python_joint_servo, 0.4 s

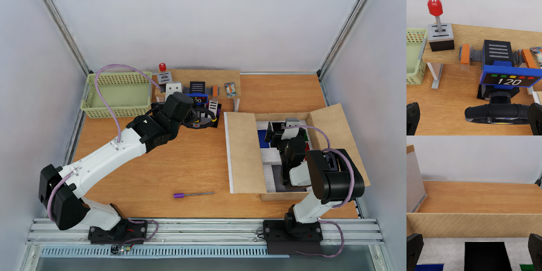R joints 3 93 12 71 5 -1, 374 -299 118, 99 -3 -17, -2 -100 3, 92. L joints -45 81 74 -31 -35 -31, 348 91 281, 85 -5 -52, -1 -100 9, 92. Camera -167 3 961, 50 0 -86, 0 -100 0
right.servo_j([0.055, 1.623, 0.217, 1.242, 0.082, -0.017])
right.gripper.move(0.092)
left.servo_j([-0.789, 1.421, 1.286, -0.548, -0.604, -0.538])
left.gripper.move(0.092)

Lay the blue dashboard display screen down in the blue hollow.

left.servo_j([-0.850, 1.597, 1.554, -0.796, -0.646, -0.623])
